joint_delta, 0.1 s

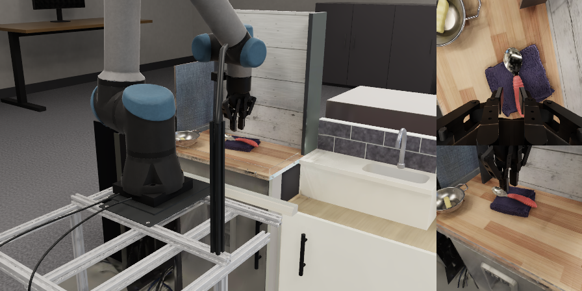R joints -194 -85 134 -140 -87 -90, 420 43 73, 2 4 -100, 97 -25 1, 23. Camera -753 -760 482, 76 57 -32, 60 -80 0

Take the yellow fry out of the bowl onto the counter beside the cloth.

R514478522497513559504
